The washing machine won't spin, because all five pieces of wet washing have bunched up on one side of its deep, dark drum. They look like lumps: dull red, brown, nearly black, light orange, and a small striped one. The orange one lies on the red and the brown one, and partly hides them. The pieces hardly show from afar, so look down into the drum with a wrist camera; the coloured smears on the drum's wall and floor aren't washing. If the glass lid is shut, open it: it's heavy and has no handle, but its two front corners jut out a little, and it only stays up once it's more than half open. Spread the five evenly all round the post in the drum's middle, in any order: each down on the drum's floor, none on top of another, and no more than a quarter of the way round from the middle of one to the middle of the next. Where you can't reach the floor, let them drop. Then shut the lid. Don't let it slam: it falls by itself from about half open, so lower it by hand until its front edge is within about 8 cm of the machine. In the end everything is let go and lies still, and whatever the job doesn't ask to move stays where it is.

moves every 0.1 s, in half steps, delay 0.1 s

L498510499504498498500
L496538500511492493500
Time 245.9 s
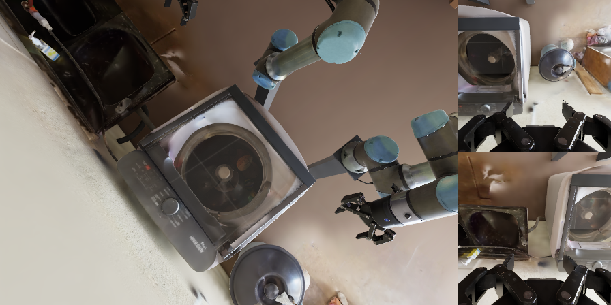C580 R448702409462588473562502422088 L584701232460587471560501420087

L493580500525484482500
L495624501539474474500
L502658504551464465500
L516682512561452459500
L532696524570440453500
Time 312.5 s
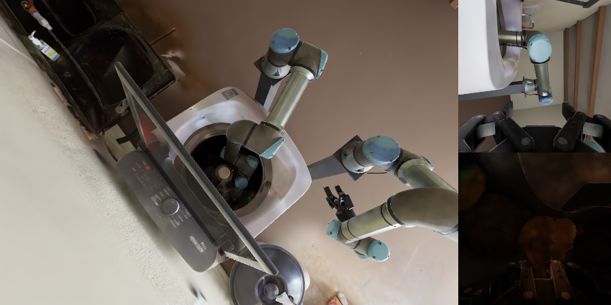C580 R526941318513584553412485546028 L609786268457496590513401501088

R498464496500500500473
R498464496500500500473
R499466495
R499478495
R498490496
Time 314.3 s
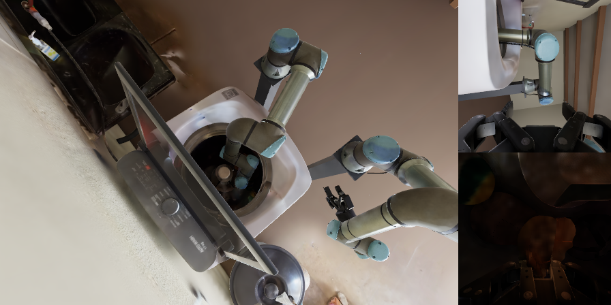C580 R526932314513586550412487546027 L609786268457496590513401501088

R517386278426488487490
R522372288428484488490
R519398349448486493490
R513448431476494497490
R505486484494498499490
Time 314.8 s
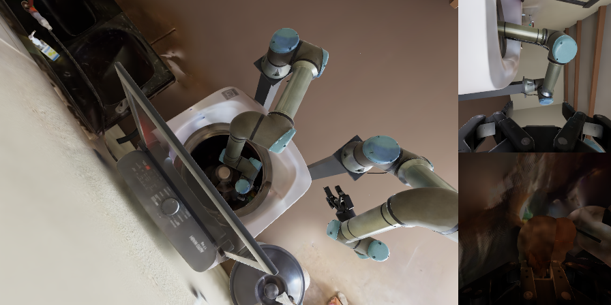C580 R529910273518598507409514538027 L609786268457496590513401501088

hold
hold
hold
hold
R482500492497498505490
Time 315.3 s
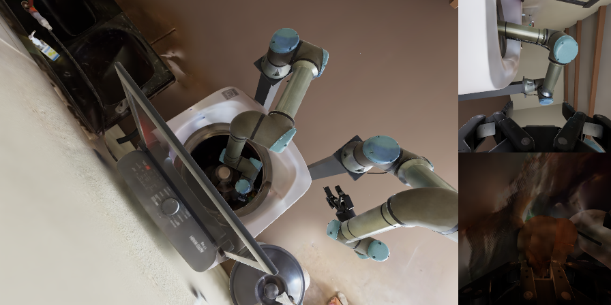C580 R529909272518598506408515537027 L609786268457496590513401501088

R431498471489490519490
R361490444478478538490
R303476428472470555490
R271454428474470568490
R264434440478474573490
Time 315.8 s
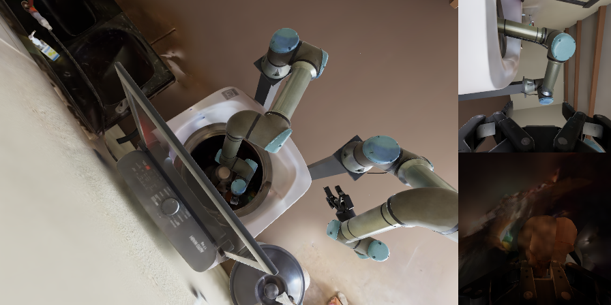C580 R497904260487599490403489521027 L609786268457496590513401501088

R282422460486480568490
R325426478492486558490
R390448493497494537490
R453480500499498518490
R489500503
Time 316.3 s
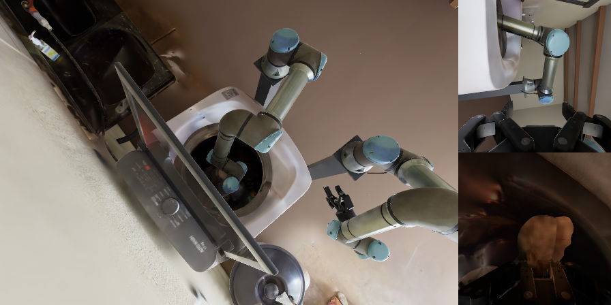C580 R463890254452585480412454514027 L609786268457496590513401501088

R501506503
R502504501
R502504501
R502504501
hold
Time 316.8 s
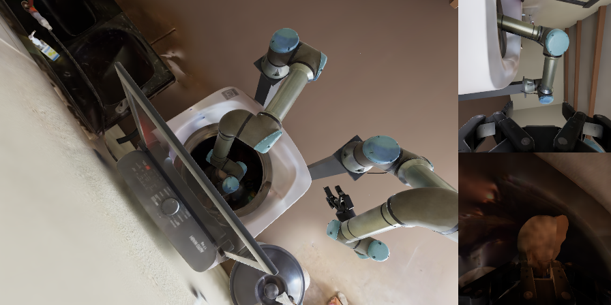C580 R462890254451585480413453514027 L609786268457496590513401501088

hold
hold
hold
R502498501500500500540
R502498501500500500540
R501496503498500499540
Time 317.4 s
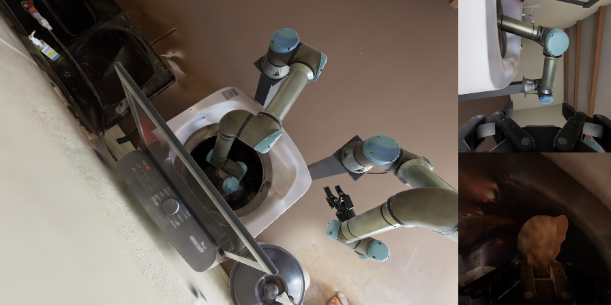C580 R462890254451585480413453514037 L609786268457496590513401501088

R500494500498500499540
R503484502496500500539
R504476505496500500526
R505480503496500500513
R500490500
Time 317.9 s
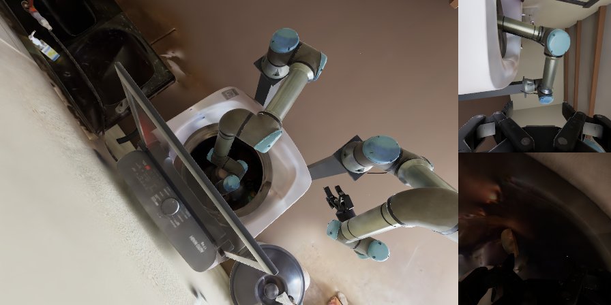C580 R463887255452585478413454515088 L609786268457496590513401501088

hold
hold
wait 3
R513504498498502496500
R548524493494506483500
R600550492490514466500
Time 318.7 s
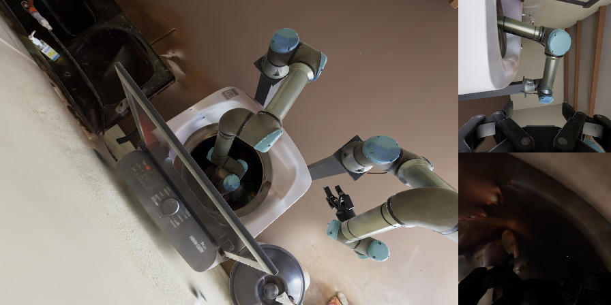C580 R465888255453585477412456516088 L609786268457496590513401501088

R646570493489520452500
R672576499489528445500
R683574508493530440500
R675564517498532443500
R646548521502526453500
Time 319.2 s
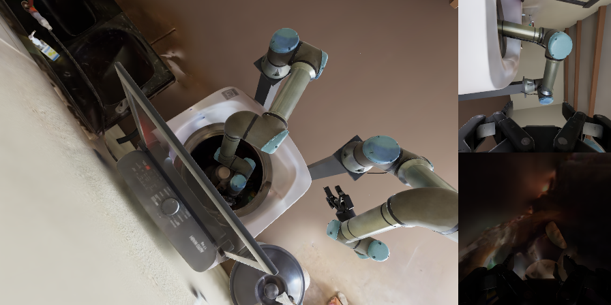C580 R503903254488596476408498538088 L609786268457496590513401501088

R597530517504518470500
R545516510504508486500
R515508506
R502504504
R502504504
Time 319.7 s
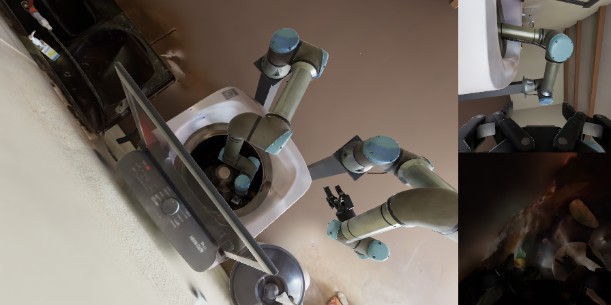C580 R514907256499598478412510546088 L609786268457496590513401501088

R502504504
R502504504
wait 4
R507514509502506497500
R527548530511520485500
R553588559523538469500
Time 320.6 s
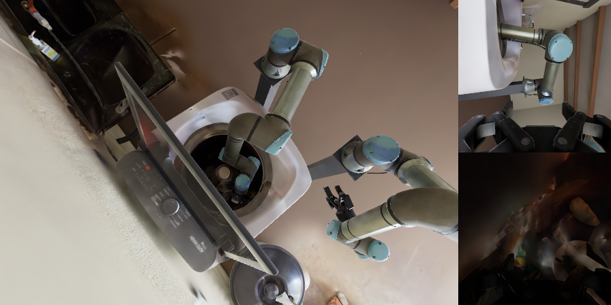C580 R515909258501598480413510548088 L609786268457496590513401501088

R572614582532554461500
R578616592537558461500
R570598585535552467500
R549562559525536477500
R522528527512518491500
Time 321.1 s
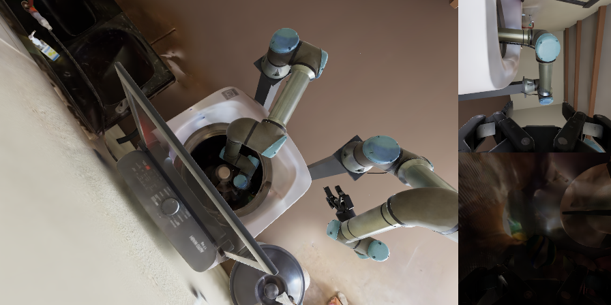C580 R531932276523597500442514580088 L609786268457496590513401501088

R504506505
hold
hold
hold
R499512497498494499500
R498524496496488500500
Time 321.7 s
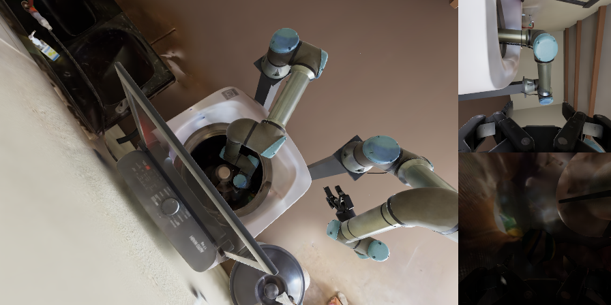C580 R533934278525597502446513583088 L609786268457496590513401501088

R498532496493484500500
R498532496493484500500
R499522497496488500500
R499524497496488500500
R501526498496488500500
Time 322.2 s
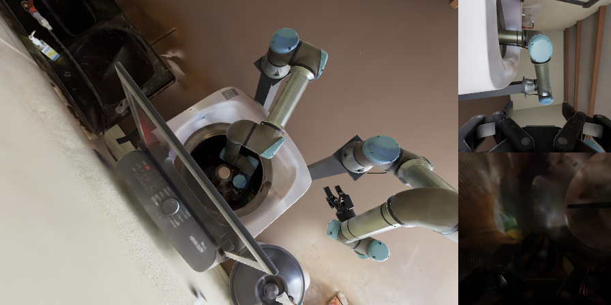C580 R533940277525597501437516576088 L609786268457496590513401501088

R499534497495484501500
R499532497495484501500
R500522500497488501500
R500516500497492501500
R500512500498494499500
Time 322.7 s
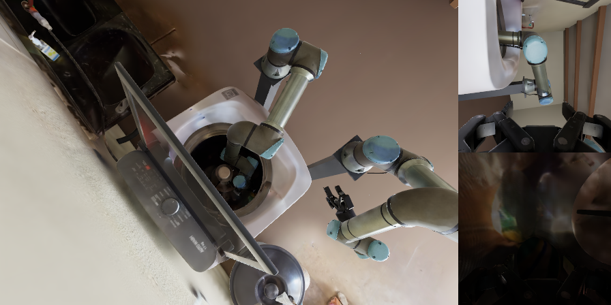C580 R532946276525597500430518569088 L609786268457496590513401501088

R501514498497494501500
R501510498498494499500
R500506500498496499460
R500502500500498500460
R499502502500500500460
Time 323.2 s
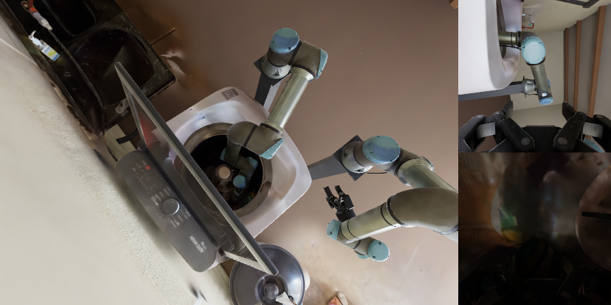C580 R533948276525597499427519565078 L609786268457496590513401501088

R499500502500500500460
R500500500500500500460
R500500500500500500460
R500500500500500500460
hold
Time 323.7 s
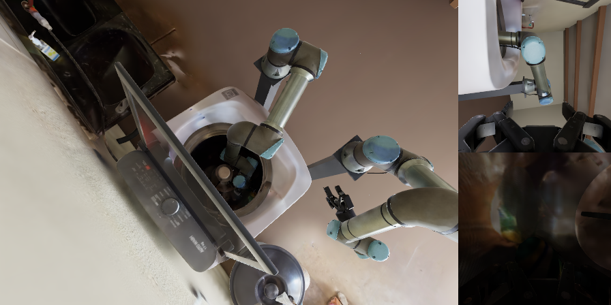C580 R533948276525597499427519565062 L609786268457496590513401501088

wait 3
R500488500
R500476500
R498466499
R495462492
R496464495
R494464494
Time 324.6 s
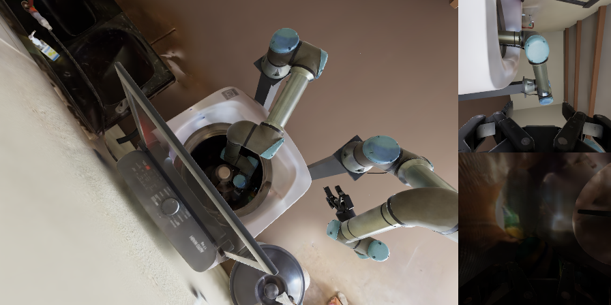C580 R533943277525597500427519565062 L609786268457496590513401501088

R496464495
R495464492
R497476494
R498488496
R498496496
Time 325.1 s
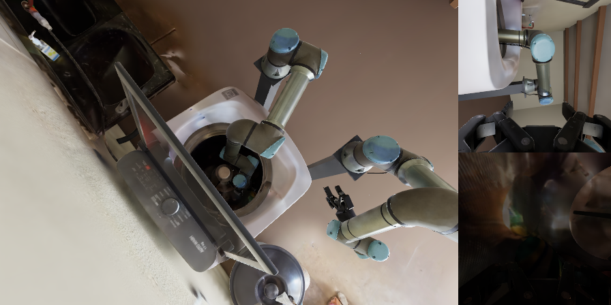C580 R533937276525597500427519565062 L609786268457496590513401501088

R498496496
R497496494
R498496496
R498498496
hold
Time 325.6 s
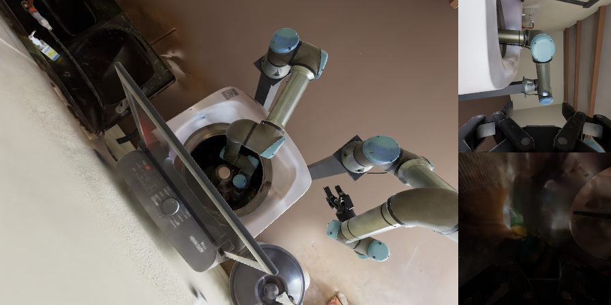C580 R532937276525597500427519565062 L609786268457496590513401501088

hold
hold
hold
R493506489496502502490
R472520456484504511490
R447534420469506521490
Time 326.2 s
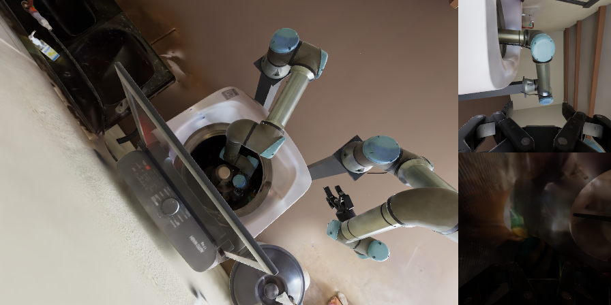C580 R531937274524597497427520565061 L609786268457496590513401501088

R433540400459508527490
R433532400456508528490
R444522418460508525490
R463512448472506516490
R484506479487502506490
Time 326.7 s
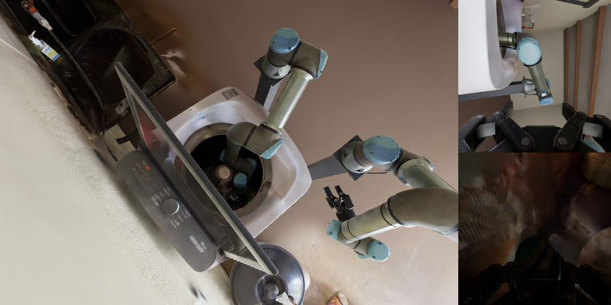C580 R517943252502593464426526562061 L609786268457496590513401501088

R497504498
R502504504
R502504504
R502504504
R501502503
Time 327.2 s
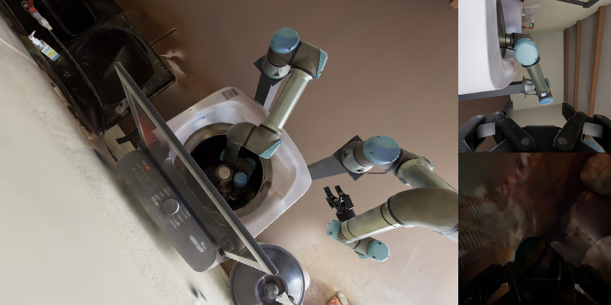C580 R516943252502593463426526562061 L609786268457496590513401501088

R502502501
hold
R502500501500500500527
R500498500499500502527
R500496500499500502527
R498494499502500501519
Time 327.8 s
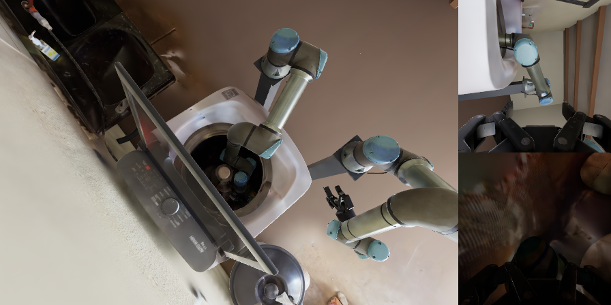C580 R516943252502593463426526562081 L609786268457496590513401501088

R500484500502500501507
R499472497
R499464497
R498464496
R498464496
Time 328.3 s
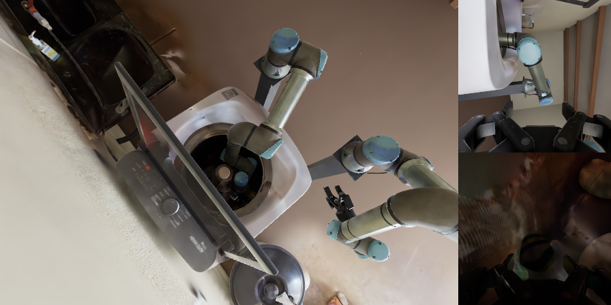C580 R516939252501593464426525562088 L609786268457496590513401501088

R498464496
R499464497
R499468497
R499480497
R498492499
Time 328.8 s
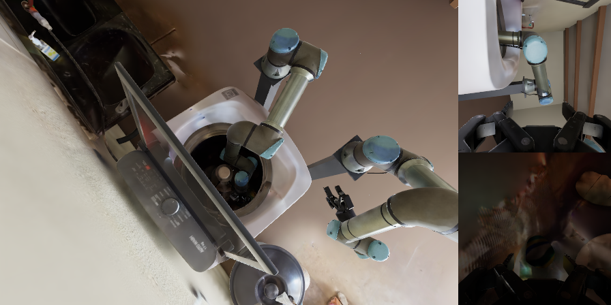C580 R516932252501593464426525562088 L609786268457496590513401501088

R498496499
R498498499
R498498499
R498496496
R499498497
R498498499
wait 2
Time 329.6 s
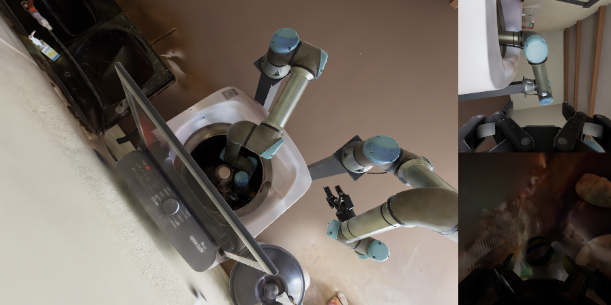C580 R516932252501593463426525562088 L609786268457496590513401501088

R503502511504498500500
R513508540520492498500
R528510583540482491500
R544504619553474485500
R551490634555472481500
R547480625548474482500
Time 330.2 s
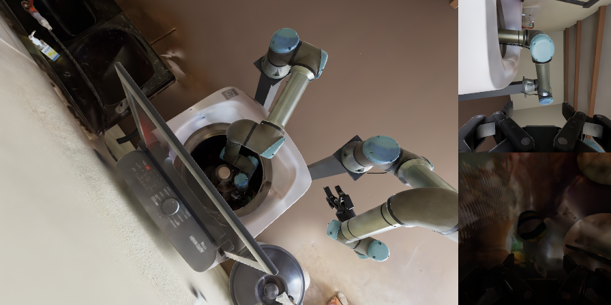C580 R522933268510599489420515558088 L609786268457496590513401501088

R532478588533482487500
R515488541515490495500
R503498511
R500500500
hold
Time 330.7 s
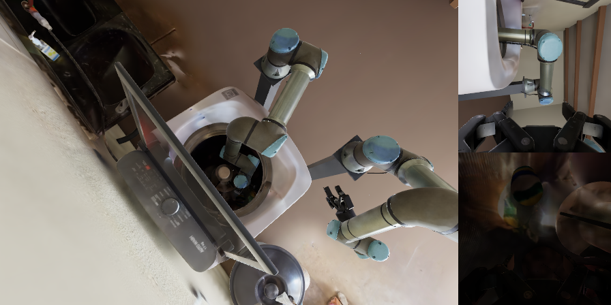C580 R527930282517598509415510552088 L609786268457496590513401501088

hold
R498508520507496500500
R493526568523484500500
R484540630546466501500
R477542677561452499500
R472524685566446495500
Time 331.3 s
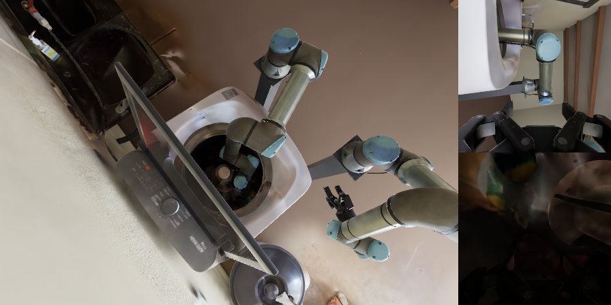C580 R525934297514595529409501541088 L609786268457496590513401501088

R476508662557450490500
R483498608540466491500
R493500552519484495500
R497502512
R501502503
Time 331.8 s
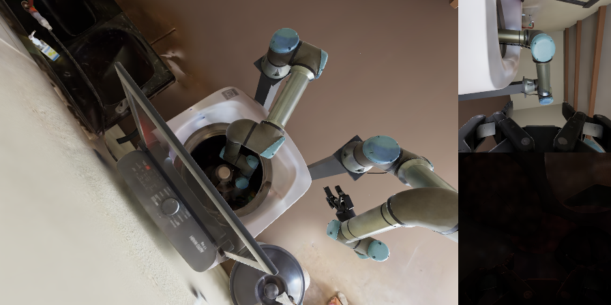C580 R521936324506579561401497513088 L609786268457496590513401501088

hold
R502502504
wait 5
R502512504501500498500
R505522508502498497500
R507530511503498495500
R507530511504498493500
R507530511504498493500
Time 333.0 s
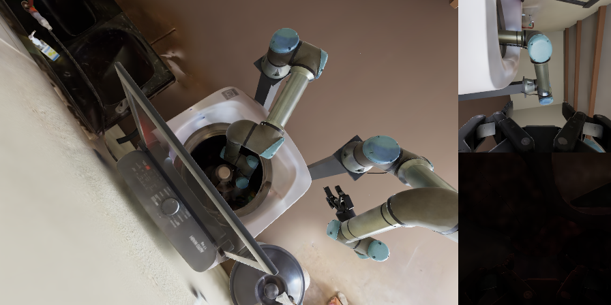C580 R522940326507578563401499512088 L609786268457496590513401501088

R507530509504498493500
R504518505
R502512501
R500510500
R500512500
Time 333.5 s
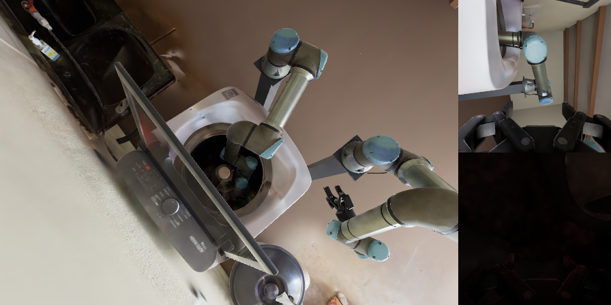C580 R523945327509576564401502511088 L609786268457496590513401501088

R500510500
R500508500
R500506500
R500506500
R500506500
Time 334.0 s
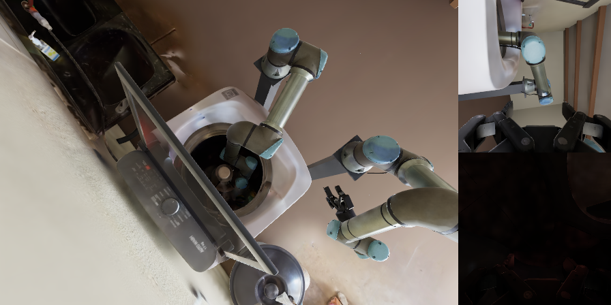C580 R523946327509576564401502511088 L609786268457496590513401501088

R500508500
R502508501
R501510503
R501512503
R502512501499500502460
R502512501499500502460
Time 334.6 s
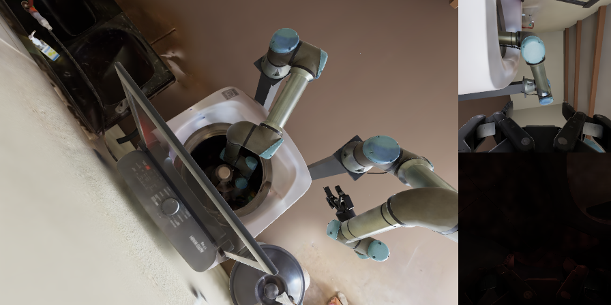C580 R523947327508576565401502510088 L609786268457496590513401501088

R500500500500500500460
R500500500500500500460
R504502500500500500460
R508498507499502497460
R510500503499502497465
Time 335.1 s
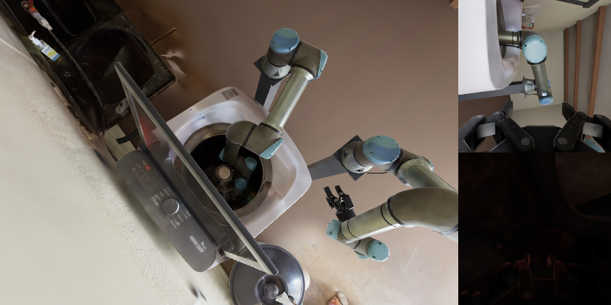C580 R521944327506576565400500509031 L609786268457496590513401501088

R508498502499502497473
R503494499499500497473
R504496498499500497478
R500496500500500500478
R498498496500502500480
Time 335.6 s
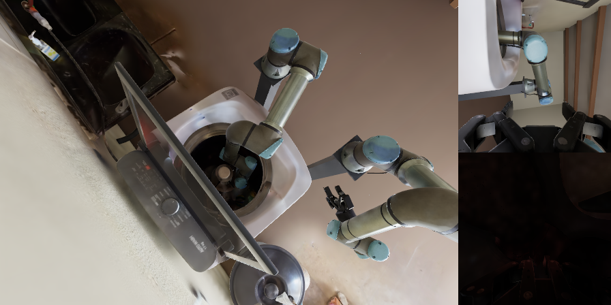C580 R522943327508576565400502510019 L609786268457496590513401501088

R498498496499502502482
R498498496500500500482
R499498497499500502483
R498498496
hold
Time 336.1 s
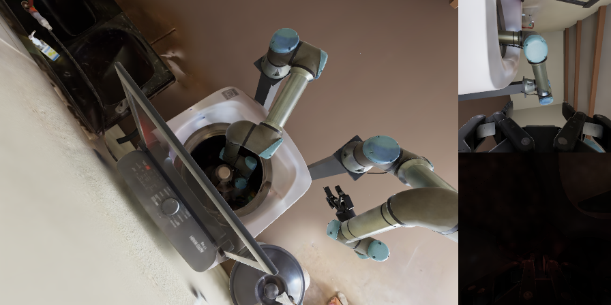C580 R522943327508576565401502510017 L609786268457496590513401501088

hold
hold
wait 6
R500504500500500500514
R500508500500500500506
R502512501500500500506
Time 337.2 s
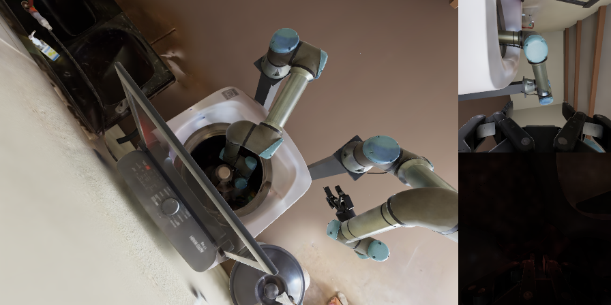C580 R521943326507576564401501510025 L609786268457496590513401501088

R505514508
R505510508
R503510506
R503508506
R503510506
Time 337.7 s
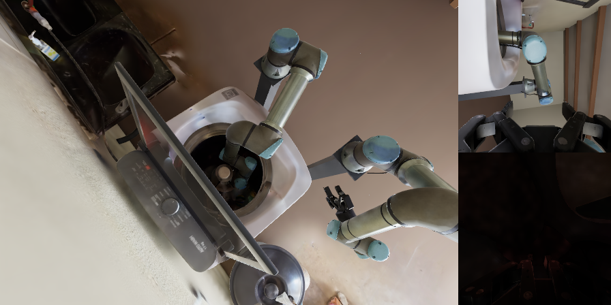C580 R521945326507576564401501510023 L609786268457496590513401501088

R505508508
R503510506
R505506503
R507506500498502499500
R508504498497504501500
